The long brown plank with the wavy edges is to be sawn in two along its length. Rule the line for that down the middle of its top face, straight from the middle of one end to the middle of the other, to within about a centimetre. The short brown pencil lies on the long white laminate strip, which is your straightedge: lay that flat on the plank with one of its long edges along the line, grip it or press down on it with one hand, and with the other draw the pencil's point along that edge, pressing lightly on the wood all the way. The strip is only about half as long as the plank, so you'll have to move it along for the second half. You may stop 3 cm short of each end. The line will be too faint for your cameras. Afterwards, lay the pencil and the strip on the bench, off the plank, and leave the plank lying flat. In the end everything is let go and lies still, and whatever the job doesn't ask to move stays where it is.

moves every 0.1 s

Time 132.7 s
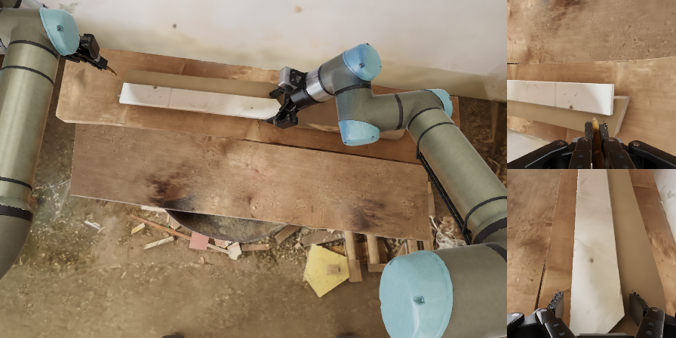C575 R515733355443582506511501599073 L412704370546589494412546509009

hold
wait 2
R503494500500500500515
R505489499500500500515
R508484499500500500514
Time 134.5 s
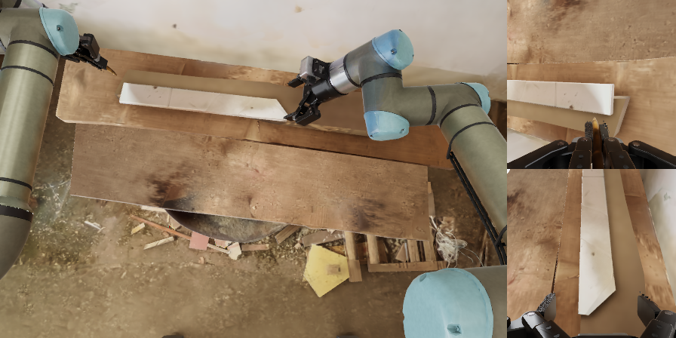C575 R526719353443582506511501599087 L412704370546589494412546509009

R512492496
R514491496
R515491496
R515490496
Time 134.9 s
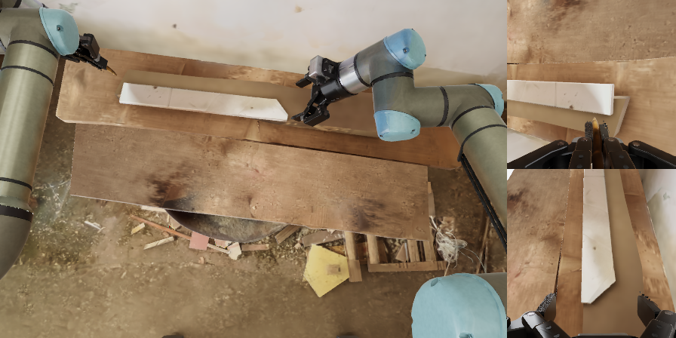C575 R530716352443582506511501599087 L412704370546589494412546509009

R515490496
R514490496
R510493497
R510493497
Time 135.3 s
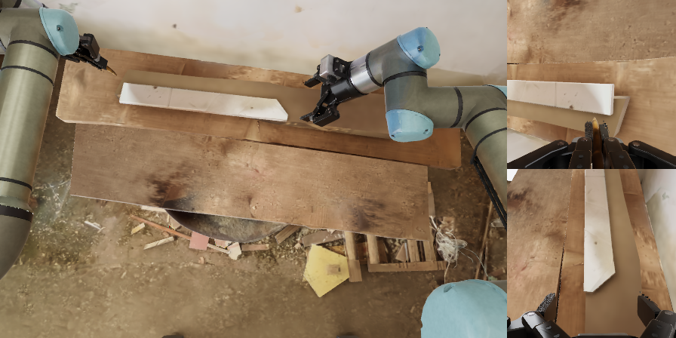C575 R535713351443582506511501599087 L412704370546589494412546509009

R511493497
R515491495
R514491495
R514491495
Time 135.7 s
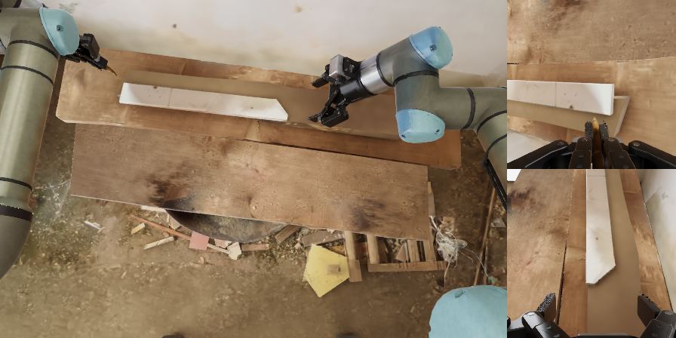C575 R540711349443582506511501599087 L412704370546589494412546509009

R514491496
R515490496
R511493497
R511493497
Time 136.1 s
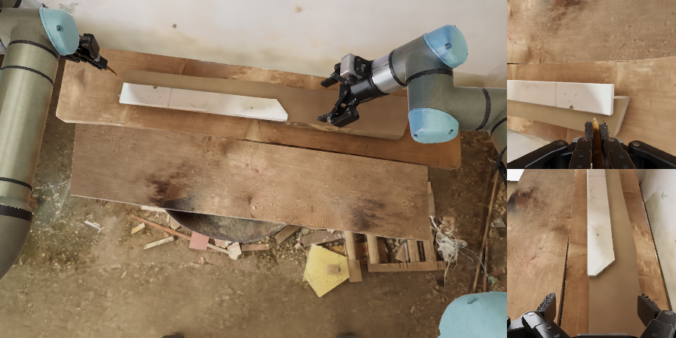C575 R544708348443582506511501599087 L412704370546589494412546509009

R511493497
R514490496
R514491495
R515491495
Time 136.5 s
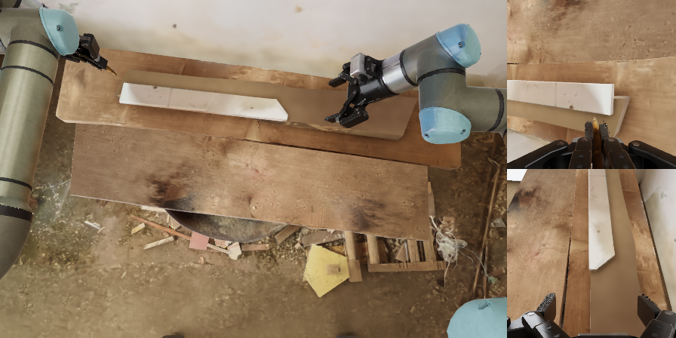C575 R549706347443582506511501599087 L412704370546589494412546509009

R515491496
R513491496
R510493497
R509494497
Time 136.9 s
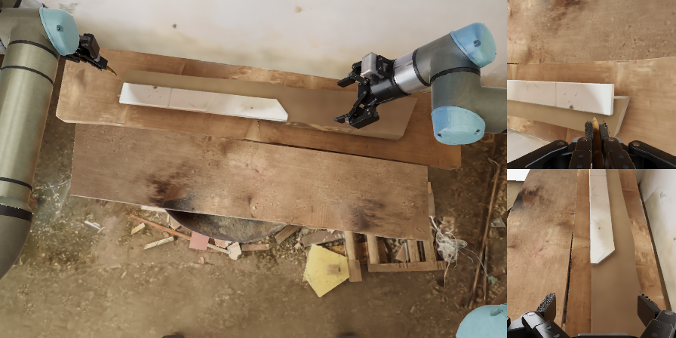C575 R553703345443582506511501599087 L412704370546589494412546509009

R509494497
R510493497
R509494497
R508495498
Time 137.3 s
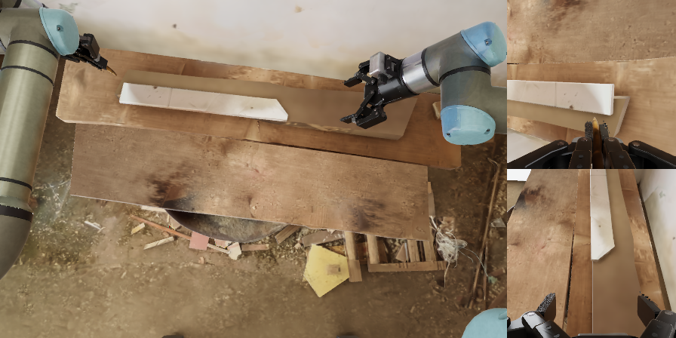C575 R556701344443582506511501599087 L412704370546589494412546509009

R507495498
R506496498
R506496498
R505496498
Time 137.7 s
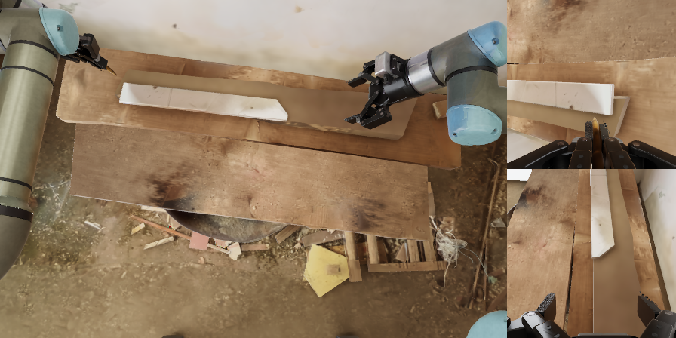C575 R558700344443582506511501599087 L412704370546589494412546509009

R505496498
R504497498
R504497499
R503497499
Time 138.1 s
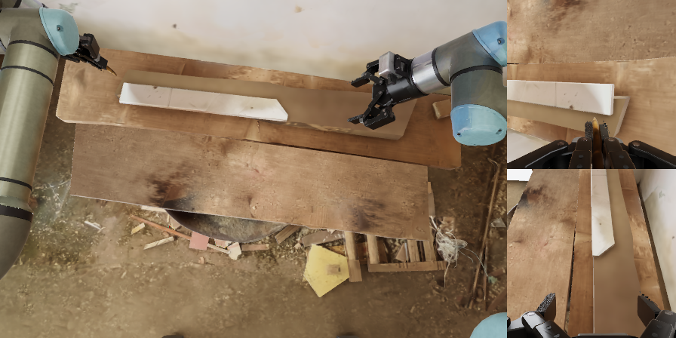C575 R560700343443582506511501599087 L412704370546589494412546509009

R503497499
R503497499
R503497499
R503497499
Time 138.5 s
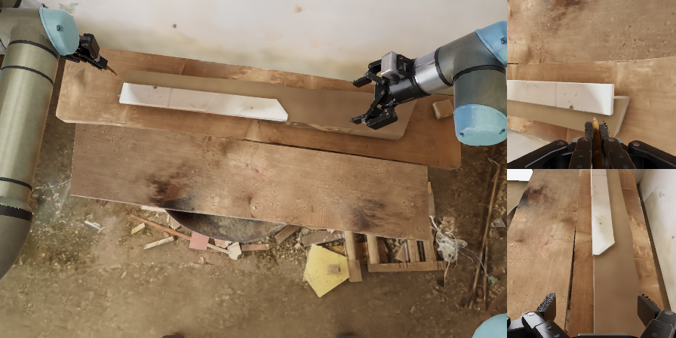C575 R561699343443582506511501599087 L412704370546589494412546509009

R503497499
R503497500
R503497500
R503498499
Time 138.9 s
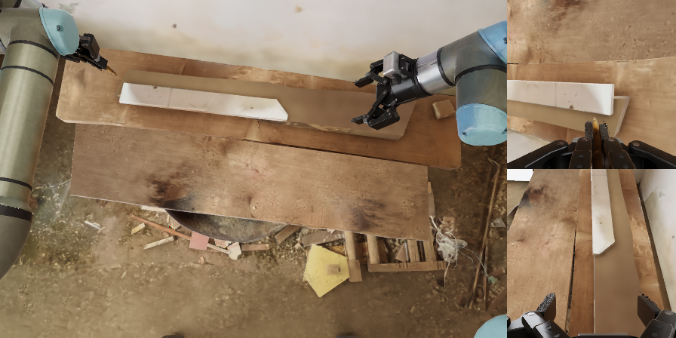C575 R561699343443582506511501599087 L412704370546589494412546509009

R503497499
R503497499
R503497499
R502498500
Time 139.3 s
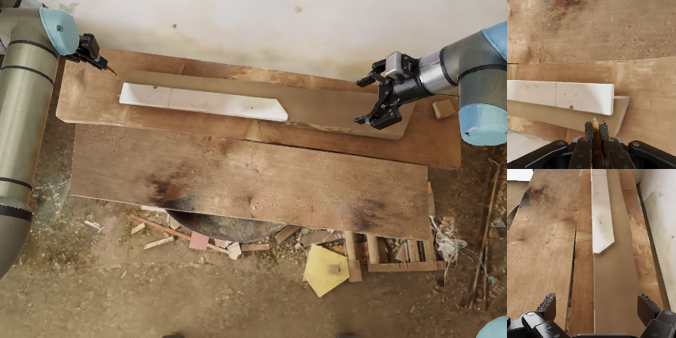C575 R562698343443582506511501599087 L412704370546589494412546509009

hold
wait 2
L499503496498498499492
L496513486491493497492
L491526470481484495492
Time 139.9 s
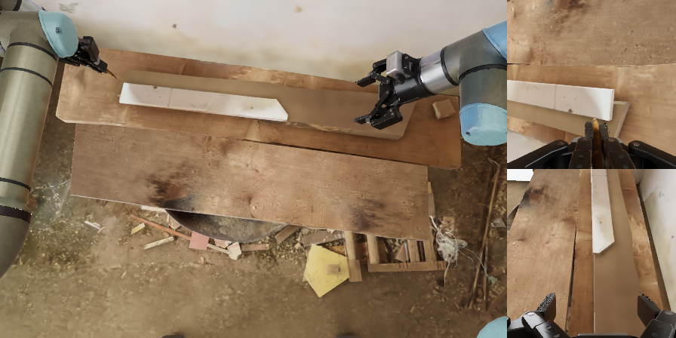C575 R562698343443582506511501599087 L411706367548587491413549502009

L487538454471477494492
L485546441463471493492
L486543435459467492492
L487540431456465493492
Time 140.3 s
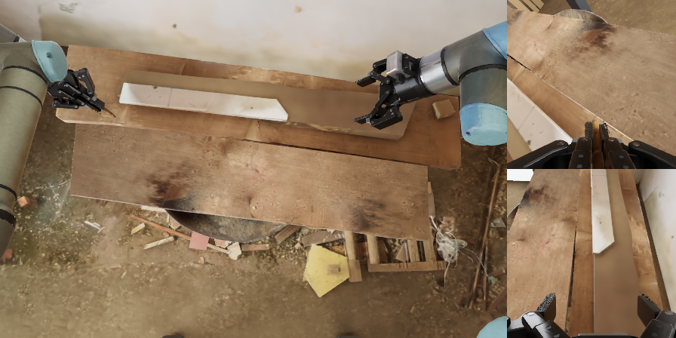C575 R562698343443582506511501599087 L407721346562574474426545450009

L489534431455466494492
L492528436456469495492
L494521445461473496492
L496515458469479497492
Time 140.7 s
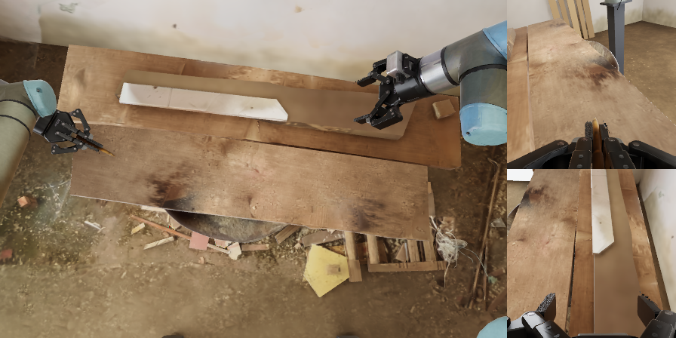C575 R562698343443582506511501599087 L404731324578553467455511411009

L498508473480487498492
L499503489491494499492
L500500497
hold
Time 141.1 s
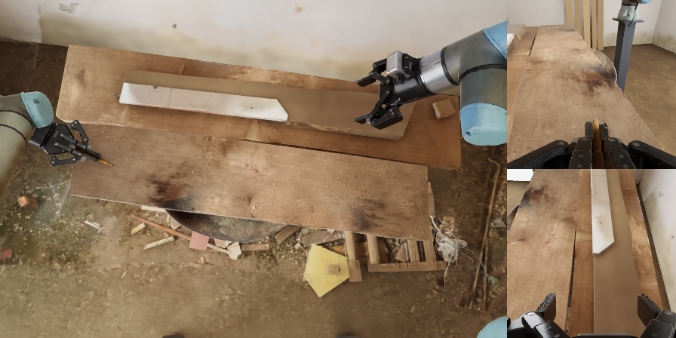C575 R562698343443582506511501599087 L403733320581548467463500407009

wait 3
L500501501
L500502501
L501503500
L501504500
L501505500
L500505500
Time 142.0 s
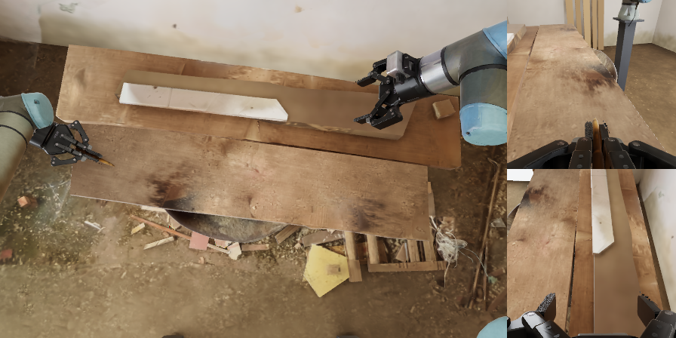C575 R562698343443582506511501599087 L404733320581548468463500407009

L500505500
L500504500
L501505500
L501505500
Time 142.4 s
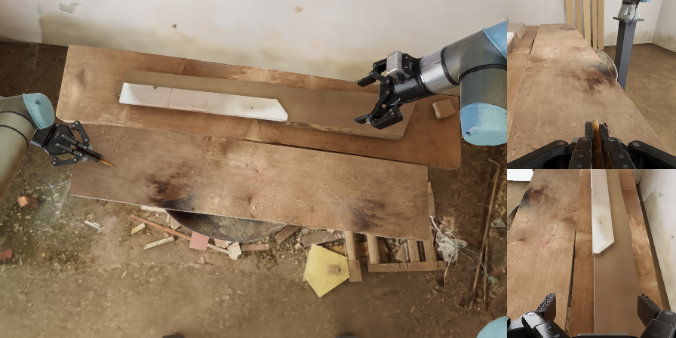C575 R562698343443582506511501599087 L404734320581548468463500407009

L501505500
L501505499
L501505499
L501505500
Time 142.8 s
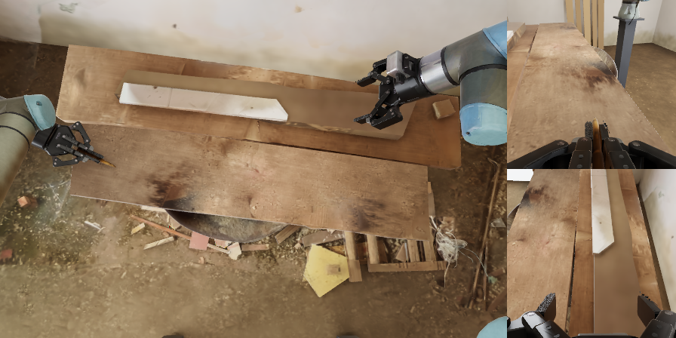C575 R562698343443582506511501599087 L404735320581548468463500407009

L501504500
L500504500
L500503500
L501504500
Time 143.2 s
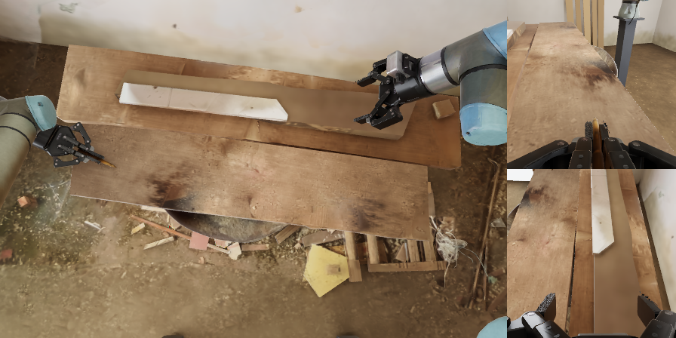C575 R562698343443582506511501599087 L404736320581548467463500407009

L501504500
L501504500
L501503500
L501503500
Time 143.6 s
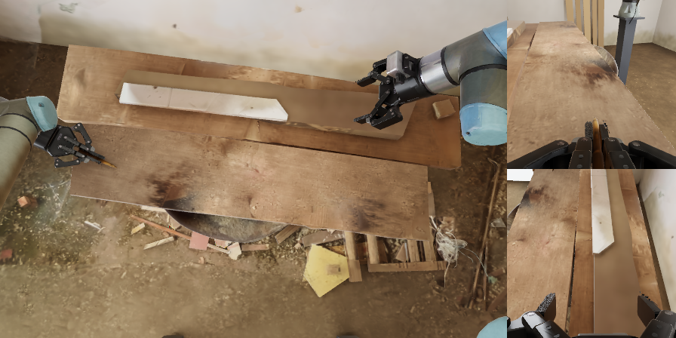C575 R562698343443582506511501599087 L404737320581548468463500407009

L500503500
L501504500
L501504500
L501504500
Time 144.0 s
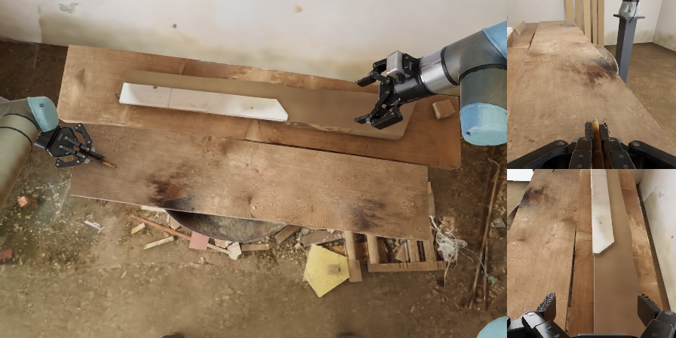C575 R562698343443582506511501599087 L404738320581548468463500407009

L501504499
L501504499
L501504499
L501504500
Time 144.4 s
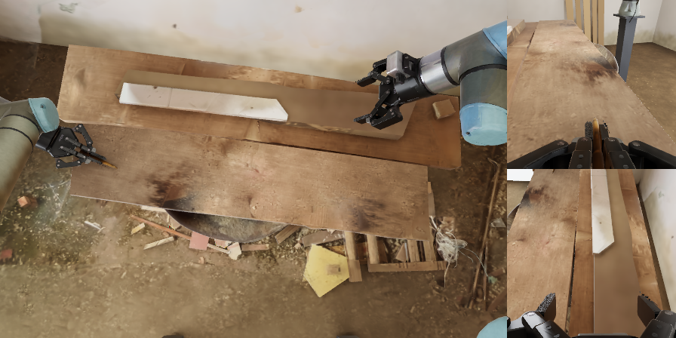C575 R562698343443582506511501599087 L404739320581548468463500407009

L501504500
L501504500
L500500500
hold
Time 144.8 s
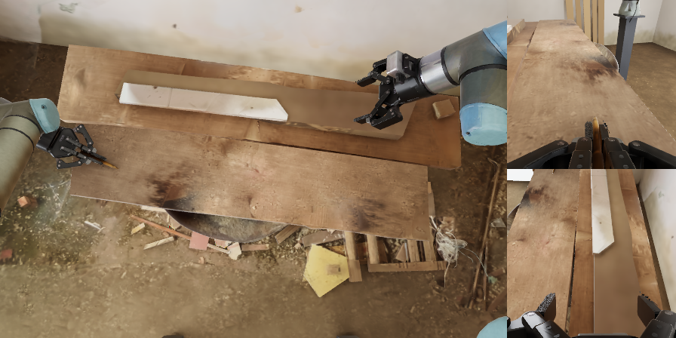C575 R562698343443582506511501599087 L404740320581548467463500407009

hold
hold
hold
L500500500500500500518
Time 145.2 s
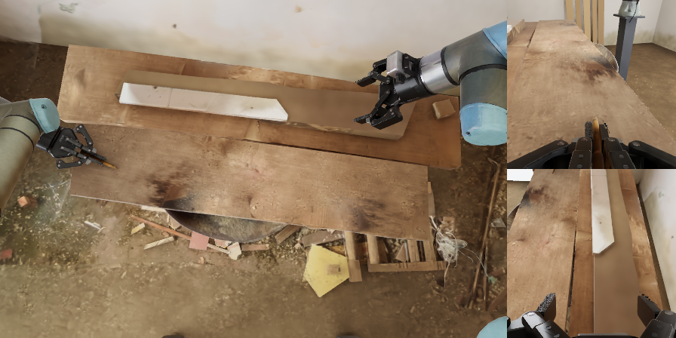C575 R562698343443582506511501599087 L404740320581548467463500407009

L500500500500500500518
L500500500500500500518
L500500500500500500506
hold
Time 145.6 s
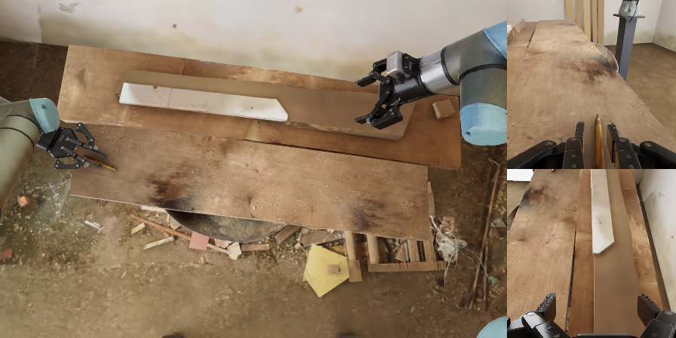C575 R562698343443582506511501599087 L404740320581548467463500407027

hold
hold
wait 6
L503482502
L505463504
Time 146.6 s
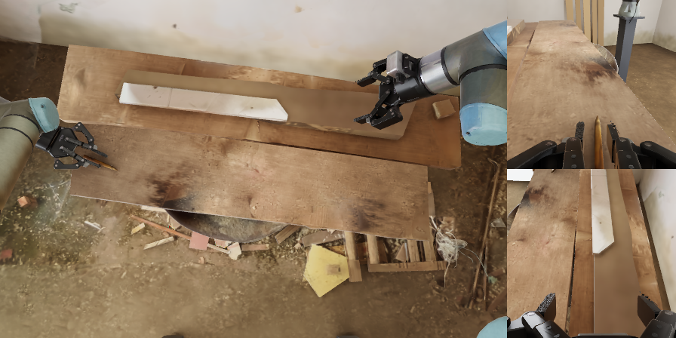C575 R562698343443582506511501599087 L404737320581548467463500407027

L512450509503498507540
L518452512506496515540
L524457515507495521540
L526458517507494520530
